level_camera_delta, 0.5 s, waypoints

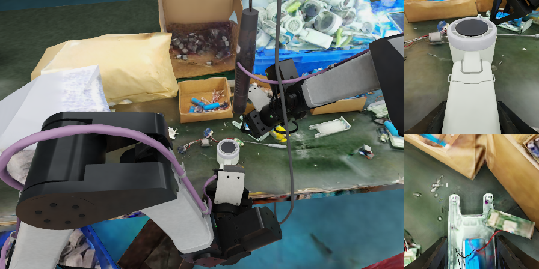R 112 553 520, -43 80 41, 76 8 65, 42. L 35 545 323, 9 35 93, 99 3 -10, 39. Camera 569, -3 75 66, 100 4 0

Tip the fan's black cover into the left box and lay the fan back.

R499500501501501500458 L500500500500500500461
